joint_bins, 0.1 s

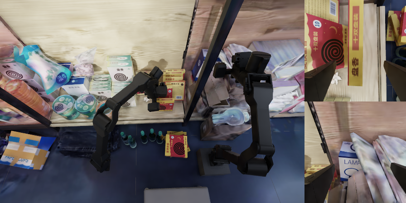R joints -8 68 83 -39 -8 -4, 359 -338 495, 92 1 -40, 1 -100 1, 86. L joints -40 117 106 -65 11 52, 326 -5 249, 7 -31 -95, -99 4 -9, 74. Camera -138 24 1026, 51 0 -86, -4 -100 -2

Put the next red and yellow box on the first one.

128 128 128 128 128 128 255 129 131 131 126 128 129 214
